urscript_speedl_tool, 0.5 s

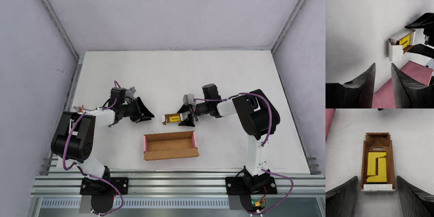R 46 928 478, -95 29 -9, -9 0 100, 60. L -95 902 479, 69 61 39, 65 -76 3, 23. Camera 946, -3 87 50, 100 4 0

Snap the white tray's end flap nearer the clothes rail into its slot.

speedl(in_tool([-0.001, 0.003, -0.002, -0.01, 0.00, 0.01]), a=5) # right
rq_move(121) # right
speedl(in_tool([0.000, -0.001, 0.000, 0.00, 0.00, 0.00]), a=5) # left
rq_move(186) # left
